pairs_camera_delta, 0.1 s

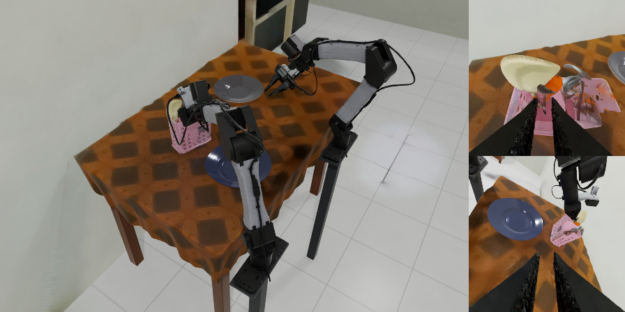R 128 -239 1371, -75 66 -2, -66 -75 5, 23. L -185 -153 1370, -50 -3 86, 78 -43 45, 23. Camera 983, 0 -73 -68

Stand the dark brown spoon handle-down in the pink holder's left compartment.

R: position x=+0 y=+0 z=+0 grip=+1 | L: position x=+1 y=+0 z=+0 rotation rx=-0.2 ry=-0.1 rz=-0.3 grip=+1
